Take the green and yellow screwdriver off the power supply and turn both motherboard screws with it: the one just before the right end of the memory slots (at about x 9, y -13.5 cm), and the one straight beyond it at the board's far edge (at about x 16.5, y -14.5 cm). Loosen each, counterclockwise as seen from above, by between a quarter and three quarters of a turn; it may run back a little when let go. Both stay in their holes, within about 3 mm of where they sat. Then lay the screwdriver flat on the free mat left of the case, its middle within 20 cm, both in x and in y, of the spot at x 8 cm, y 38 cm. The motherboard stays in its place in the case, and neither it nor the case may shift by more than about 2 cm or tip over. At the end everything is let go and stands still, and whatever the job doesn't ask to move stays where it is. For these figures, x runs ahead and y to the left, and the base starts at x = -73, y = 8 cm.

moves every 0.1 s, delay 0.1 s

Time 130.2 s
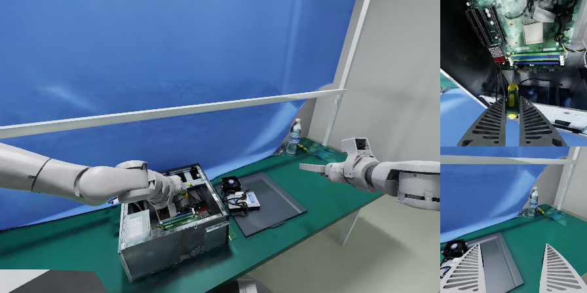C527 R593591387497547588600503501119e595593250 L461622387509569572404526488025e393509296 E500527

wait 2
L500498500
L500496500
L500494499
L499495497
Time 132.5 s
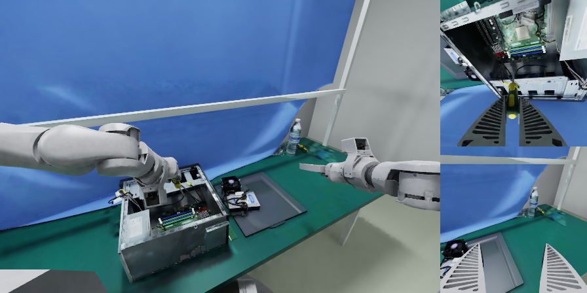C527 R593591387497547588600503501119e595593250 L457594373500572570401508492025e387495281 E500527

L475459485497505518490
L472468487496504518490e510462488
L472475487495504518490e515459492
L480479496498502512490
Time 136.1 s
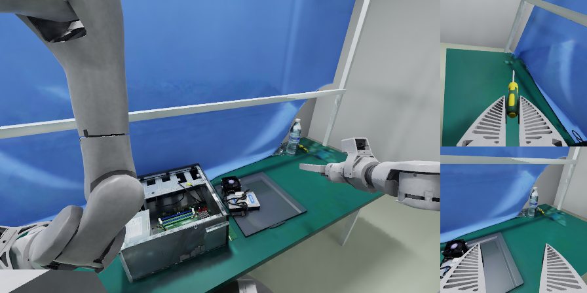C527 R593591387497547588600503501119e595593250 L381602303418552521504468595025e466482311 E500527

L484526479488501508490
L486528481489501507490e511555516
L488532482489500506490
L488534481489499506490
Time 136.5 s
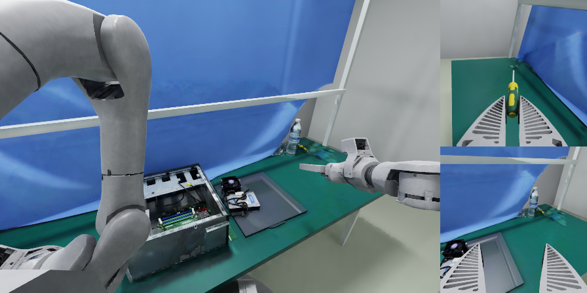C527 R593591387497547588600503501119e595593250 L375613296413547515507482598025e470500318 E500527

L492524487493500504490
L495526490494501502490e489536507
L495532492494500502490e484539507
L493537489493499502490
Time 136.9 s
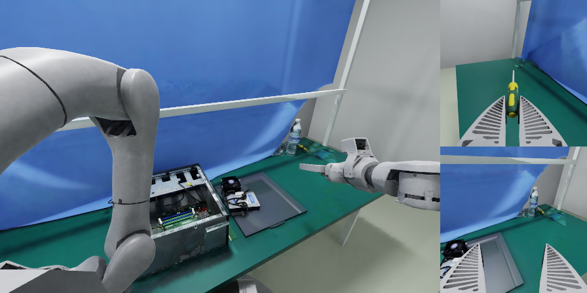C527 R593591387497547588600503501119e595593250 L373622293411544512508490599025e469515320 E500527

L495526491495500502490
L497526492496500502490
L497532494497499502490e490536498
L497538494497499502490
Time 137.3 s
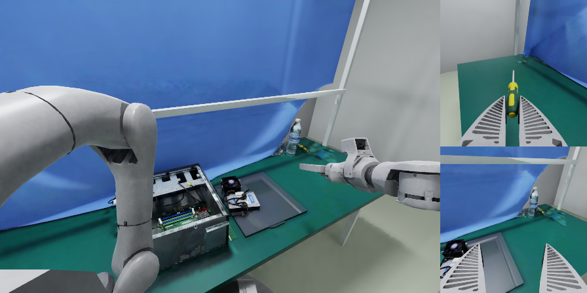C527 R593591387497547588600503501119e595593250 L371634291410543509508496600025e466528320 E500527

L499527494
L500524494498500501490
L499524497499500502490e494529493
L500524497499500503490e493530492
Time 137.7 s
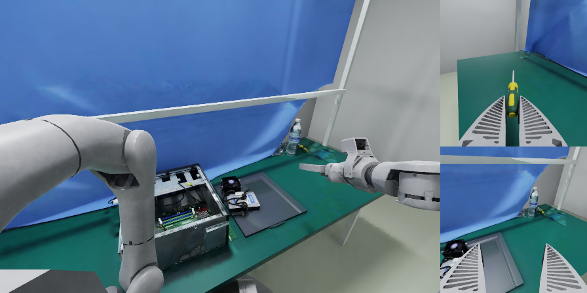C527 R593591387497547588600503501119e595593250 L371646291409541509509498600025e464541318 E500527

L499520495
L500516494
L500513495500499502490
L500509497
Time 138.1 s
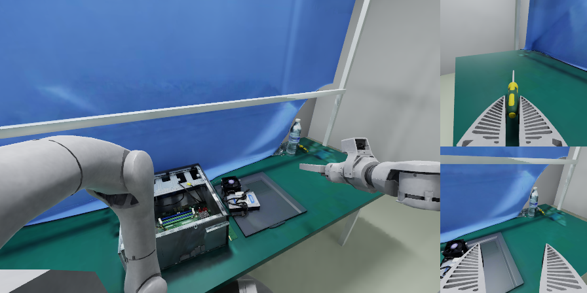C527 R593591387497547588600503501119e595593250 L371652291408539509508498600025e463549316 E500527

L500507496e496510496
L500506496e495509497
L500507496
L500507497500500501490
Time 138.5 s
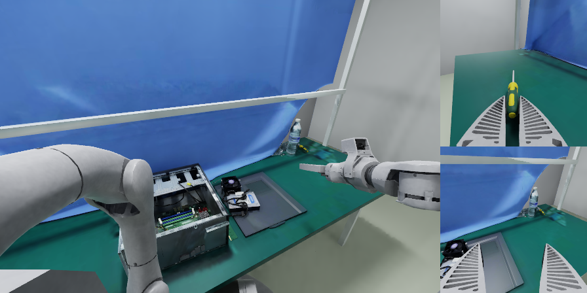C527 R593591387497547588600503501119e595593250 L371656290408538508508498600025e463553314 E500527

L501508498
L500505498
L500502497
L500500498
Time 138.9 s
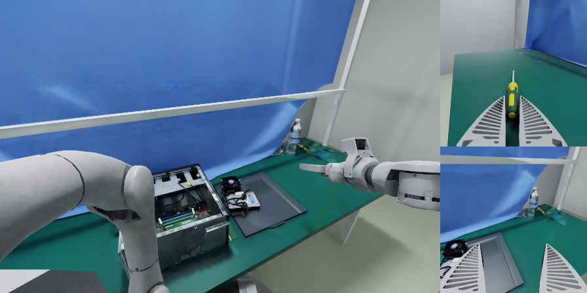C527 R593591387497547588600503501119e595593250 L371658290408538509509498600025e463555313 E500527

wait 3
L500500499500499501534
L500500499500499501534
L500500498499499500530
L500500498499500500506
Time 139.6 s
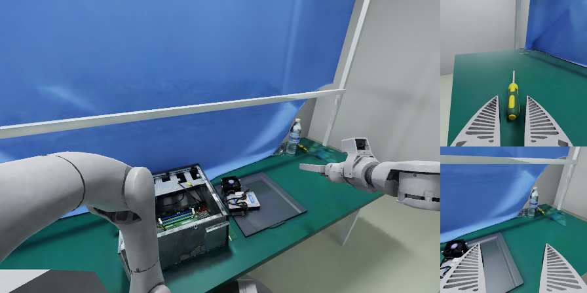C527 R593591387497547588600503501119e595593250 L371658290407537508508498600054e463556313 E500527

hold
hold
hold
hold
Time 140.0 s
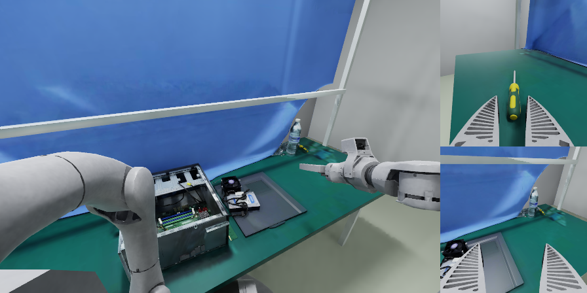C527 R593591387497547588600503501119e595593250 L371658290407537508508499600057e464555313 E500527

hold
L503495500
L507491499
L515481499
L523473500
L526469501
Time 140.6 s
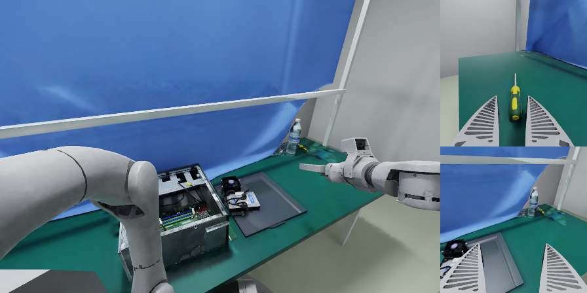C527 R593591387497547588600503501119e595593250 L376651288407537507508500600057e467550314 E500527

L525469502
L520475503
L515481503
L508490502
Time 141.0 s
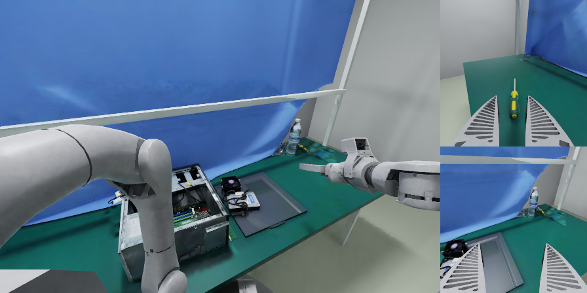C527 R593591387497547588600503501119e595593250 L383641288407537508508500600057e472542316 E500527

L504497501
hold
hold
hold
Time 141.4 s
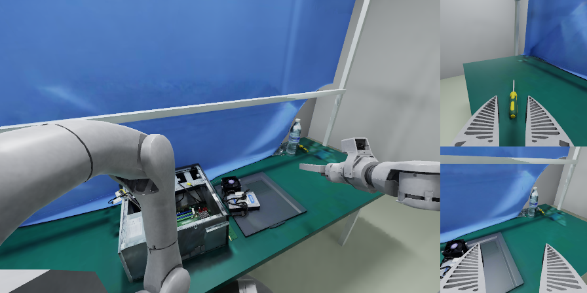C527 R593591387497547588600503501119e595593250 L384640289407537508508499600057e474539316 E500527

hold
hold
hold
hold
hold
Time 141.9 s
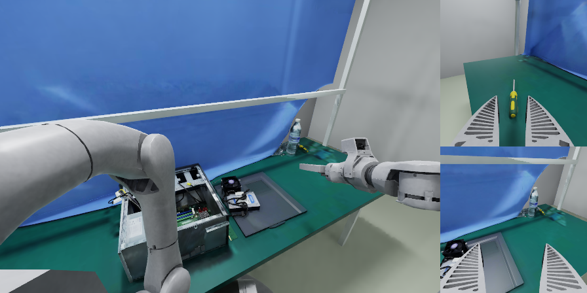C527 R593591387497547588600503501119e595593250 L385640288407537508508499600057e474539316 E500527

hold
hold
hold
hold
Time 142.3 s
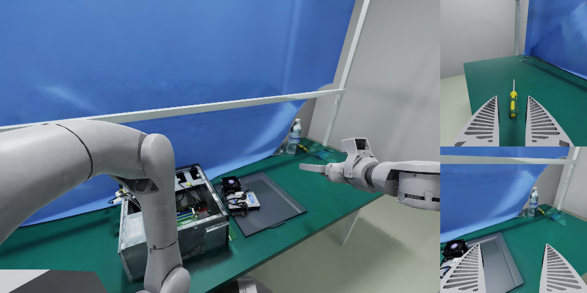C527 R593591387497547588600503501119e595593250 L385640288407537508508499600057e474539316 E500527

hold
hold
hold
hold
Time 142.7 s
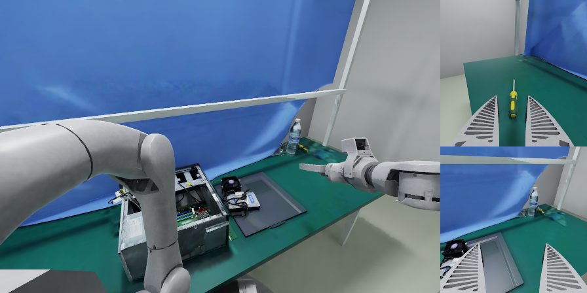C527 R593591387497547588600503501119e595593250 L385640288407537508508499600057e474539316 E500527

done
